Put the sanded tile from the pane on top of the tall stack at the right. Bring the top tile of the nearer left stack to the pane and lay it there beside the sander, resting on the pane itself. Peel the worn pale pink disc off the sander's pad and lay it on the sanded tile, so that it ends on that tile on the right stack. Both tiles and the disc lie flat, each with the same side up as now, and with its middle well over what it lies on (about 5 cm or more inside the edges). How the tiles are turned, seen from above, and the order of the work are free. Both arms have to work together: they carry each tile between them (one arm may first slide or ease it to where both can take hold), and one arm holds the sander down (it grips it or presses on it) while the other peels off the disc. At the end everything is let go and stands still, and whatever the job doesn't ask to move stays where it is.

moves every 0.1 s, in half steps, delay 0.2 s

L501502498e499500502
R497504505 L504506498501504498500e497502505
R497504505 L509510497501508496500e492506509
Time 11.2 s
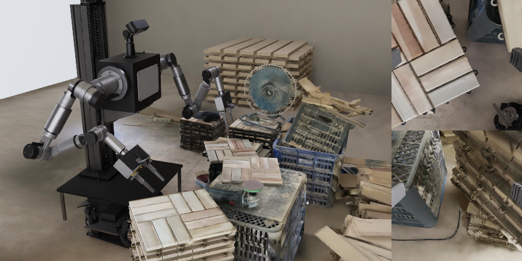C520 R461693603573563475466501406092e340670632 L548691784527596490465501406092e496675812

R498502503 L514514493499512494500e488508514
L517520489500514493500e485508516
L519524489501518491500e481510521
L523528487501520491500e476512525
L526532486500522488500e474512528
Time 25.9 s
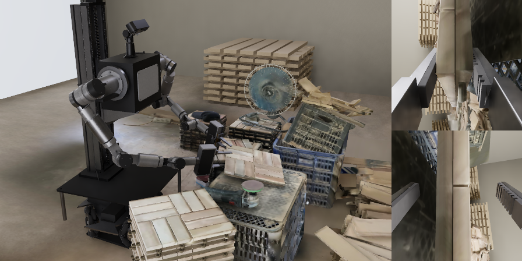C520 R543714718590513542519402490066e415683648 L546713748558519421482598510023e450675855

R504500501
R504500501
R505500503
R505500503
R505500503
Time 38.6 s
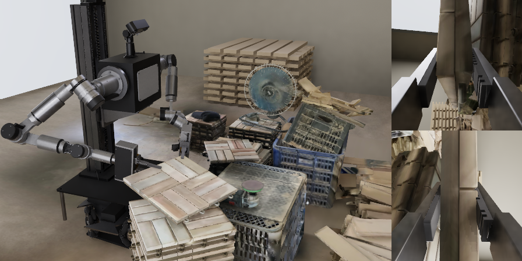C520 R464673594595513473510401489023e320648624 L484672617494510401490599511023e471670763

R498502496 L499502494
L501502496
R499500497 L501502496
R499500497 L499500497
R499500497 L499502497
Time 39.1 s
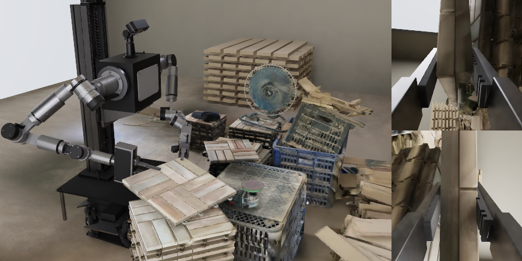C520 R464674593595513472510401489023e320648624 L484673616494510401490599511023e472669762

R499500497 L501502496
R499500497 L501502496500502500490
R499502497 L499502497
R499502497 L499500497e487498494
R499500497 L498500496e484500492
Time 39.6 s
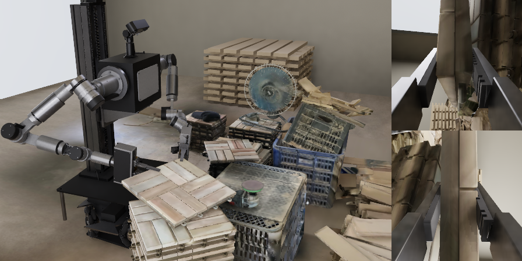C520 R463674592595513472510401489023e320647624 L483673615493510401490599511023e473668762

R499500497 L499502494
R499500497
hold
hold
hold
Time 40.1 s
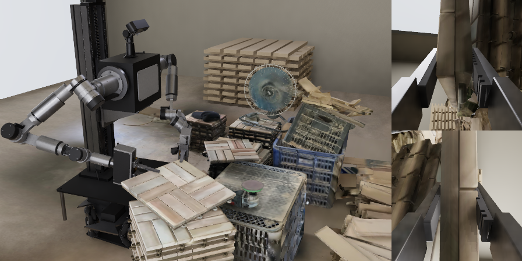C520 R463675592595513472510401489023e320647624 L483674614493510401490599511023e472668761

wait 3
L500500500500500500540
L500500500500500500540
L500500500499500502540
L500500500499500502538
L499502502500500500525
L499500502500500500512
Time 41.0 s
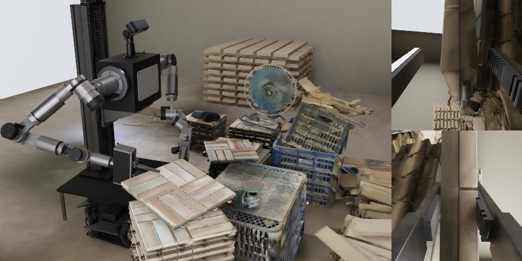C520 R463675591595513472510401488023e320647624 L484673614493509401491599509061e472668761

hold
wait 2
R499506494499502497490 L500502512
R499512490 L502502523
R499512490497504498490 L502504526
R499510490 L502504523
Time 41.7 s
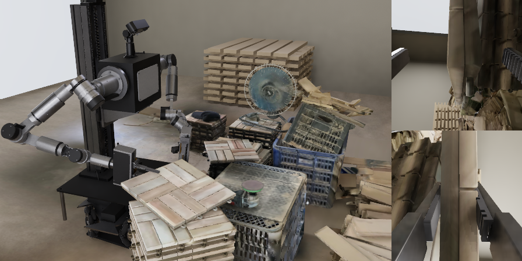C520 R463676590595511471509401490023e321648625 L484673616493508401491599509079e471670763

R499510490499502497490 L501504520
R501510491499502497490 L501502520
R500510493499502497490 L502502518
R500508493498502499490 L502504516
R500508493 L500502514e486508507
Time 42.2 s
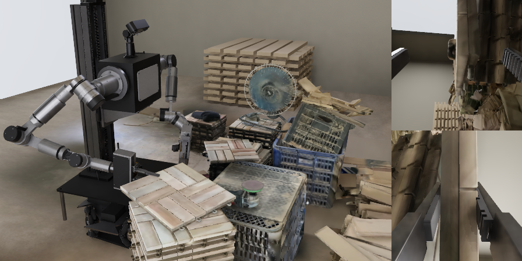C520 R463678588595509469507401492023e322651627 L484673621493508401491599509079e470673767

R499508494499502497490 L501500513e482508505
R499506497 L501502510
R501506496 L499500509
R501506496500500500490 L499502509
R501506496 L502502508
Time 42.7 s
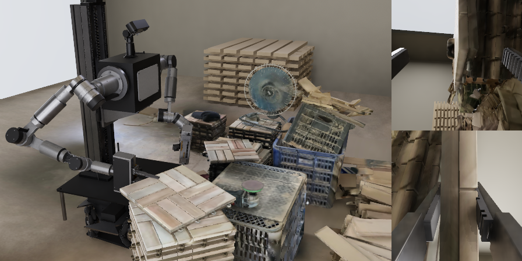C520 R463680587594507468505400494023e323653629 L484674624494509401491599509079e468675769

R499506497501502498490 L502500508
R498506496 L500500507
R499506497 L500502507
R499504497 L501502506
R499504497501500498490 L499500504
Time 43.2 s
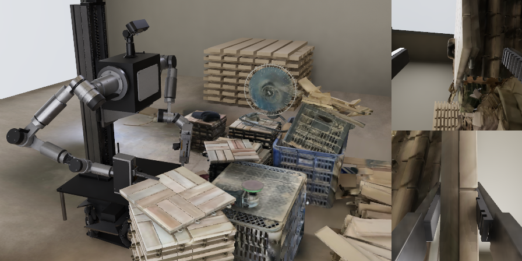C520 R463680586594506467504400495023e324654630 L485674626493508401491599509079e467676771

R499504497 L499500504e488502500
R501504496 L501500506
R499504497500502500490 L501500506
R499504497 L501500506
R499504497 L499502504
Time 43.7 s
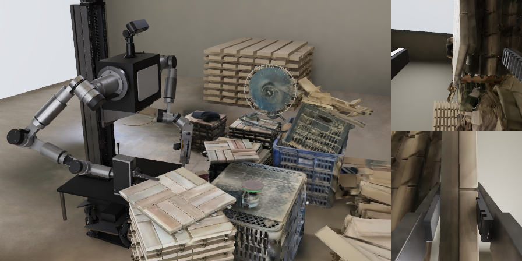C520 R463681586594505467504400495023e324654630 L485674628494509401491599509079e466677772

R499504497 L499502504
R499506497 L499500504
R499506497 L501500506
R499504497501502498490 L501500506
R499504497
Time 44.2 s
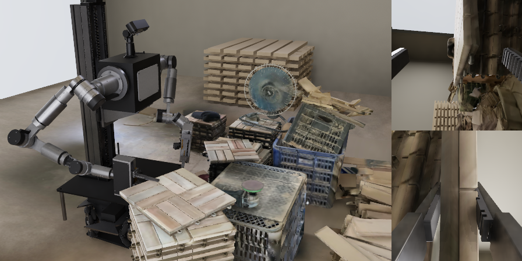C520 R463681585594505467503400496023e325655630 L485674629494508401491599509079e465677772

hold
hold
hold
R500504500503500499540
R500506500502500501540
R500504500500500500540
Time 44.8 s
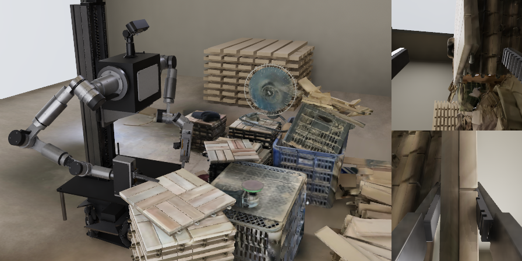C520 R463682585594504466503400496026e325656631 L485674629494509401491599509079e465678773

R500502500501500498528
R488502504501500498514
R477502509
R473502508
R473502508
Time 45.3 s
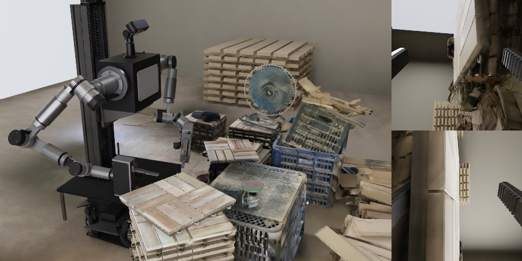C520 R461681586594503466502400497070e324655632 L485674629494509401491599509079e465678773

R485502505
R487502506
R484502506
R481502507
R482502505
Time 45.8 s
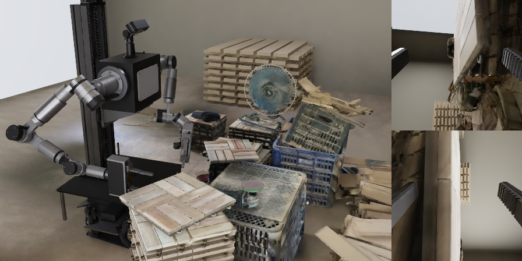C520 R456682587594503466502400497070e321651635 L485674629494509401491599509079e465678773

R484502506
R487502506
R491502503
R491500503
R489500502
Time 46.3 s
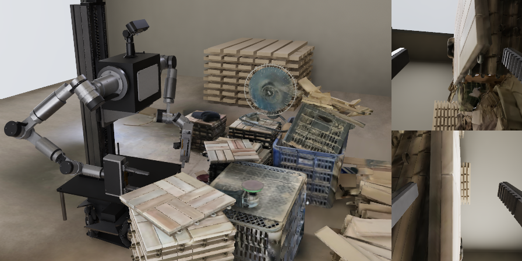C520 R453682589594503466502400497070e319648637 L485674629494509401491599509079e465678773

R489502502
R491502503
R493502503
R493502503
R493502503
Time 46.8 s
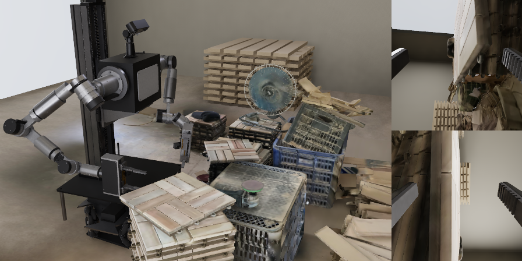C520 R450681589594503466502400497070e318646638 L485674629494509401491599509079e465678773

R493502503
R494502501
R494502501
R494502501
R494502501
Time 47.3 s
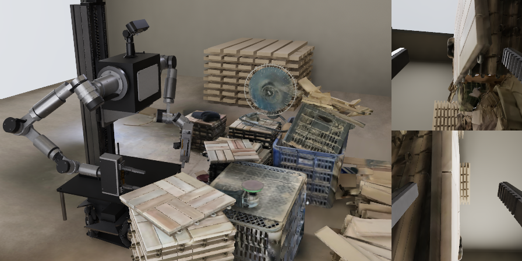C520 R449681590594503466502400497070e317645639 L485674629494509401491599509079e465678773

R493502503
R493502503
R494502501
R494500501
R494502501
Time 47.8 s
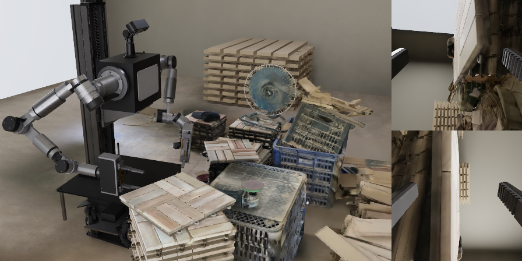C520 R448681591594503467502400497070e317643640 L485674629494509401491599509079e465678773

R497502501
hold
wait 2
L507508507501498503500e496504507
L526530529498488506500e481516526
L550562559497476512500e458530553
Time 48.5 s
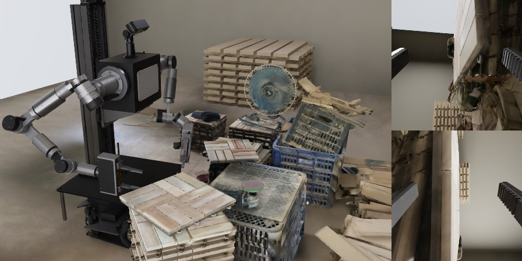C520 R447681591594503466502400497070e317643640 L485674630494509401491599509079e463679776

L568594597498466518500e437538578
L577620637500458519500e417538604
L577642678503450517500e401530621
L563650717509446515500e388514637
L544644749513446509500e380492646
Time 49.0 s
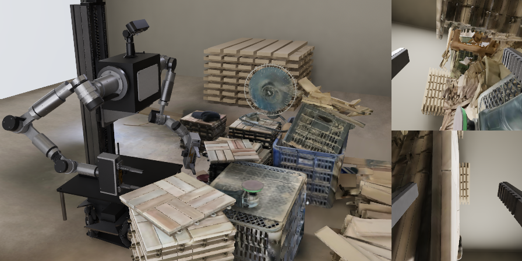C520 R447681591594503466502400497070e317643640 L502695654522508403476597502079e450685793

L522624771518448502500e380470649
L502596777521452497500e386448643
L485562766523458494500e401430636
L477528741523466491500e420420622
L473502705521474490500e437418602
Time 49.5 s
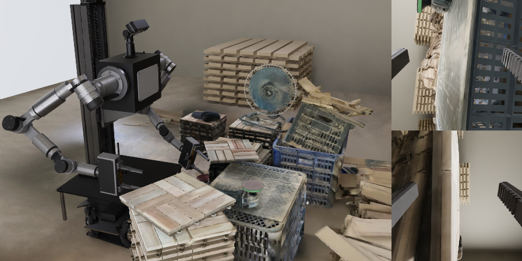C520 R447681591594503466502400497070e317643640 L511727729567521429474596504079e420678831

L475486661519482489500e453426582
L481480612513490492500e470442559
L488486562508494496500e485464533
L493496524e494486513
L497500505
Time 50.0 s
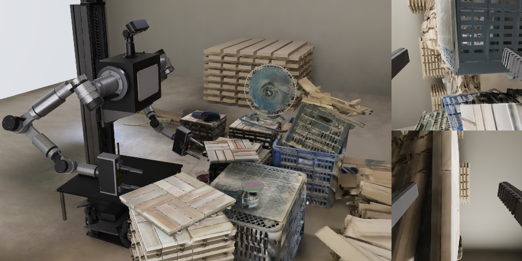C520 R447681591594503466502400497070e317643640 L506724766579524443481597515079e408662851

hold
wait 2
L497510508e507500507
L486536529498500506500e518496524
L471566562500500512500e531490540
L466586599501498513500e543486555
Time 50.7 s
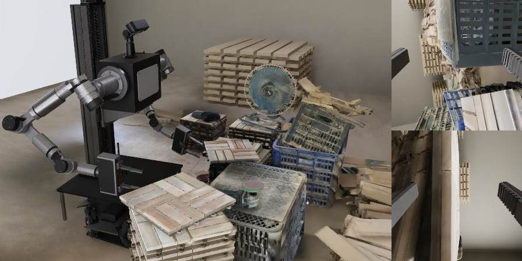C520 R447681591594503466502400497070e317643640 L505726768579525444480597514079e409660854

L466590638504496512500e558482565
L476582671506496509500e569476570
L493560696506498506500e577472568
L512530707506500502500e581466563
L531500700507502497500e581464556
